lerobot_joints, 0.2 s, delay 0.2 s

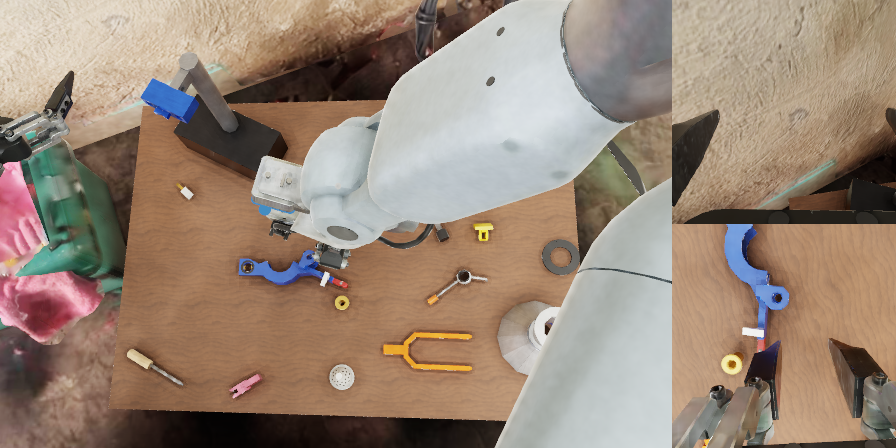R joints 32 64 -118 107 85 -24 8, 332 -104 176, 5 17 -98, 97 -25 0, 33. L joints 89 -69 -28 -122 -18 18 -4, 481 209 383, 95 -15 -28, -15 -99 -1, 101. Camera 147 -199 967, 26 11 -96, 3 -99 -11
{"right_j1.pos": 32.1, "right_j2.pos": 63.8, "right_j3.pos": -118.3, "right_j4.pos": 106.8, "right_j5.pos": 84.6, "right_j6.pos": -24.1, "right_j7.pos": 7.8, "right_grip.pos": 32, "left_j1.pos": 89.0, "left_j2.pos": -68.8, "left_j3.pos": -27.9, "left_j4.pos": -122.1, "left_j5.pos": -18.0, "left_j6.pos": 18.5, "left_j7.pos": -4.4, "left_grip.pos": 100}

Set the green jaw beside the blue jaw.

{"right_j1.pos": 33.7, "right_j2.pos": 58.5, "right_j3.pos": -120.9, "right_j4.pos": 105.3, "right_j5.pos": 86.0, "right_j6.pos": -22.1, "right_j7.pos": 6.3, "right_grip.pos": 33, "left_j1.pos": 89.0, "left_j2.pos": -68.8, "left_j3.pos": -27.9, "left_j4.pos": -122.1, "left_j5.pos": -18.0, "left_j6.pos": 18.5, "left_j7.pos": -4.4, "left_grip.pos": 100}
